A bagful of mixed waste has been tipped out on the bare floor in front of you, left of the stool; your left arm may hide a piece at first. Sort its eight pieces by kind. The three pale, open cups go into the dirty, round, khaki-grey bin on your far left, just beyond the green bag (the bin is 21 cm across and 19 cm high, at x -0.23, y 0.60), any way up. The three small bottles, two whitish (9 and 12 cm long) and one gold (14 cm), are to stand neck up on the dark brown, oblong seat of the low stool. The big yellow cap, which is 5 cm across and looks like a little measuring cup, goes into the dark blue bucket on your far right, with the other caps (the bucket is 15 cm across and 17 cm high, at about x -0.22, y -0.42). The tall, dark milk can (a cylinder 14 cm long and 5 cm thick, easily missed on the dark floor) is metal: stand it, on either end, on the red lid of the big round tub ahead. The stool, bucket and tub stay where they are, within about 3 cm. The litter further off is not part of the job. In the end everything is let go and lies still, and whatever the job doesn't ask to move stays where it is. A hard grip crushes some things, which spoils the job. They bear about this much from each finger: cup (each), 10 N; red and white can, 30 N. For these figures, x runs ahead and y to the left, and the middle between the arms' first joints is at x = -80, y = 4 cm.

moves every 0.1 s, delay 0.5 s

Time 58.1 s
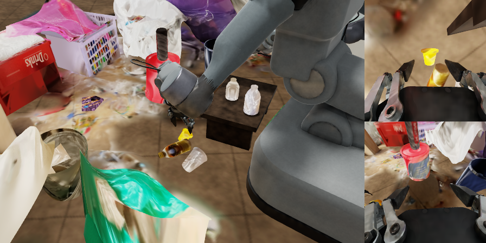C538 R540682597428559537546499589101e678623539 L505725524514597520580501440077e509617427

L500504499499500500460
L501501500500500500460
L500500500500500500460e504503499
L500500500500500500460
L500500500500499499460
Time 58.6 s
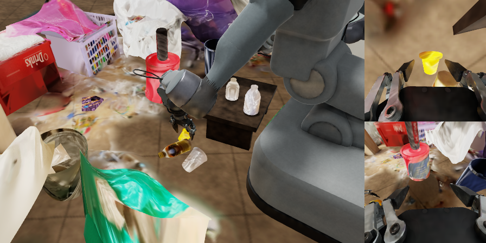C538 R540682597428559537546499589101e678623539 L506735525515597520580500440067e512621431

hold
hold
hold
hold
hold
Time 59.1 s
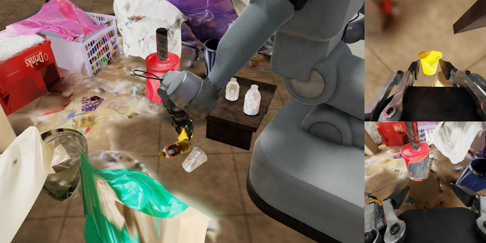C538 R540682597428559537546499589101e678623539 L507735525515597519580500440048e513621431

L500492500
L500484500
L499470506501502501490
L499460512501504501490
L499463533501510501490
